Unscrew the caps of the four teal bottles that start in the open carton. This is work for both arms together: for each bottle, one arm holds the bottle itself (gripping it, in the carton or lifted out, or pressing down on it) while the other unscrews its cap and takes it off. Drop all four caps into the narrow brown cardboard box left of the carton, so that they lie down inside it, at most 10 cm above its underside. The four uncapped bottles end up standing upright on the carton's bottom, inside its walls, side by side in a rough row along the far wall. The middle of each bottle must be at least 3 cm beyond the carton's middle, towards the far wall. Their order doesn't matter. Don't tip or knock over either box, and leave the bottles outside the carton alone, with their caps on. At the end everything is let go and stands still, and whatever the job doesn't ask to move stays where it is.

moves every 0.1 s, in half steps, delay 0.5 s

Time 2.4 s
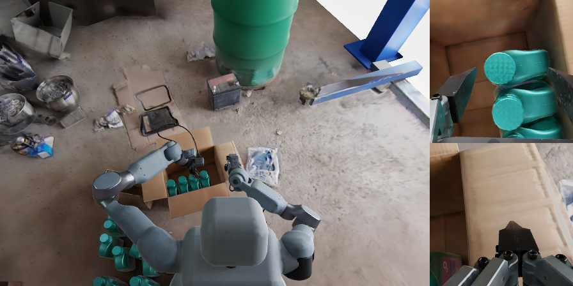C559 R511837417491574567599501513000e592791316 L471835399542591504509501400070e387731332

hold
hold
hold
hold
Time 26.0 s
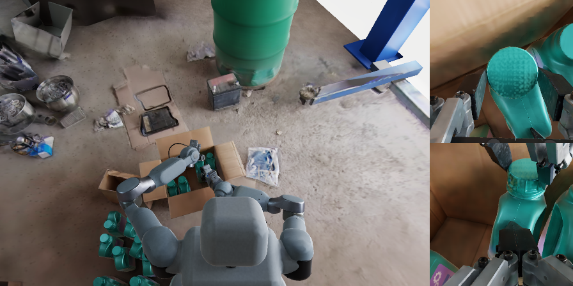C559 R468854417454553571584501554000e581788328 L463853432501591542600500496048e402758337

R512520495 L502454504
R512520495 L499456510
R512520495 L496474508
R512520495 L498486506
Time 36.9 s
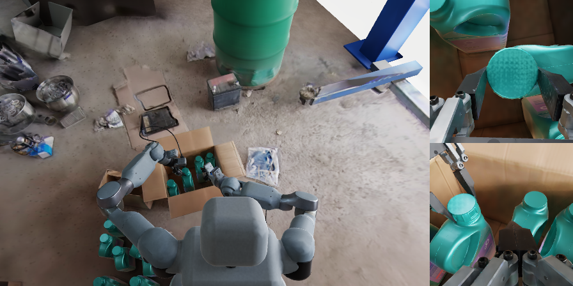C559 R466839410444555562575500566000e589782330 L445851414541591503508500400048e391748331

R472546504 L495506518
R482540501 L498504508
R496534498 L498504506
R500530496 L498502506
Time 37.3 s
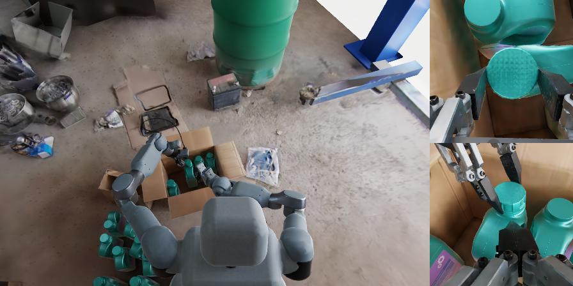C559 R454846412444555562575501566000e578785332 L447852425541591504509500400048e400751338

R504526494 L498502504
R506524494 L498502504
R508526492 L498502504
R509526490 L500502504
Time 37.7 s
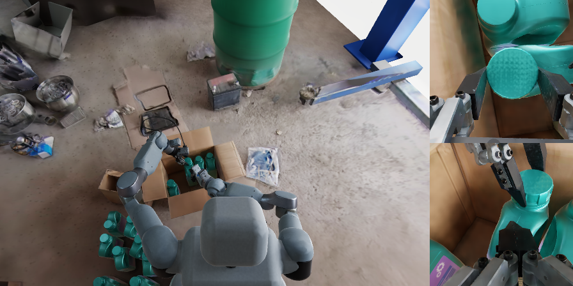C559 R451853412444555563575500566000e572786332 L447852426542591503509500400048e402751340

R509524490 L500502504
R508524492 L500502504
R508524492 L500502504
R509524490 L500502504
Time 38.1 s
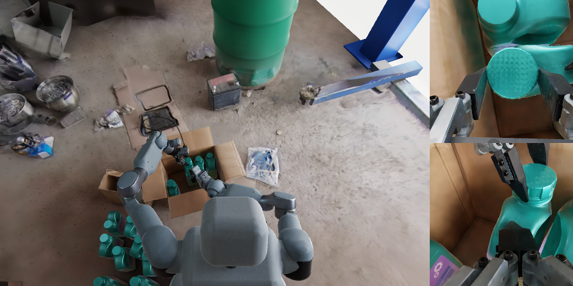C559 R451853413444553563575501566000e572787331 L447852426541591503509500400048e402751340

R509524490
R509524490
R509524490
R509524490
R509524490 L500502504500494500490
R509524490 L500500504500488500490
R509524490 L500500504502470500490
R509524490 L500500504502456500490
R509524490 L502500502502448500490
R509524490 L502500502502444500490
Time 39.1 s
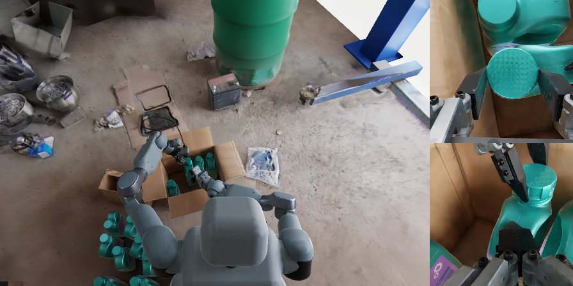C559 R451853413444553563575501566000e572787331 L447853426541591504510499401048e401752339

R509526488 L502500500502442502490
R509526488 L502500500502442502490
R509526488 L502500500502442500490
R509526488 L500500498502442500490
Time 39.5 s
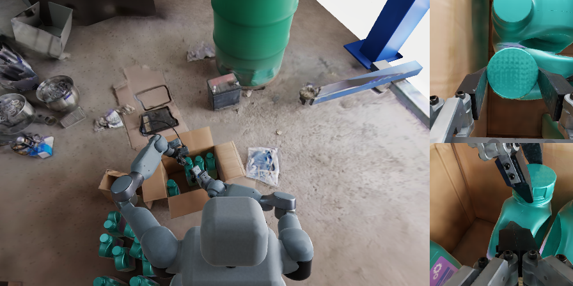C559 R451853413444553564575500566000e572787331 L447852427538591517544499410048e395754332

R509526488 L490504495500438504490e489450513
R509526486 L490504495500436506490e500490504
R511526487 L494502496500438504490
R511526489 L502500496500440502490
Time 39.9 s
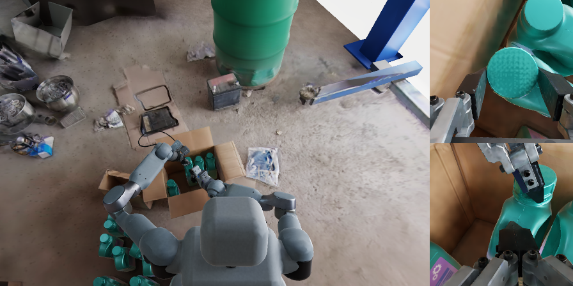C559 R451853413444553564575500566000e572787331 L447852427529591531574498433048e390755327

R511526489 L502500498500442500490
R511526489 L502498498500442500490e527522518
R511526489 L502490498500448500490e525512520
R511526491 L502482500502458500490
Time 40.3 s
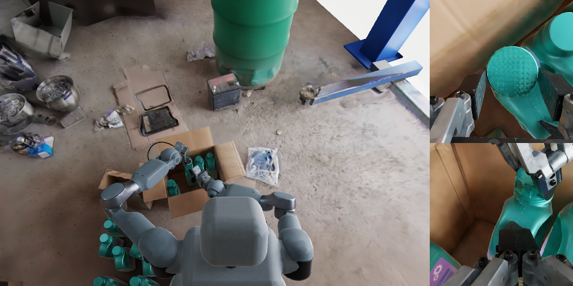C559 R450853413443553564575500566000e572787331 L446852427509591540598500479048e390753328

R512526493 L504464502502472498490
R512524493 L506452502500484498490
R514524495 L508452504
R514524495 L506458508
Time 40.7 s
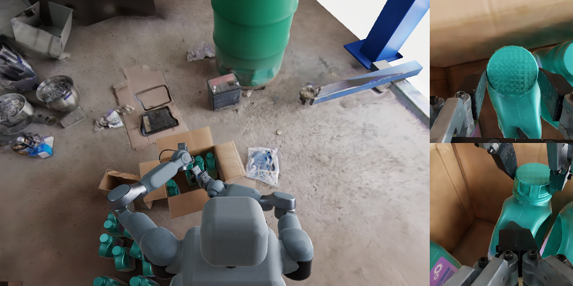C559 R450853412443553563575501567000e572787331 L445852426491591540598501519048e394758330

R514524495 L504478506
R514524495 L500490504
R514524495 L500496502
R514524495 L500496502
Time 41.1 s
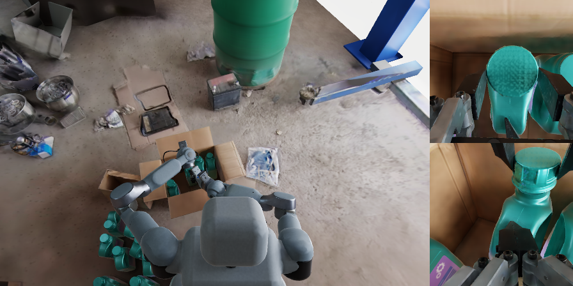C559 R450853412443553563574501567000e572787331 L446845426487591539596501530048e396758331

R514524495 L500496502
R514524495 L500496502
R514524495 L502496502
R514524495 L502496502
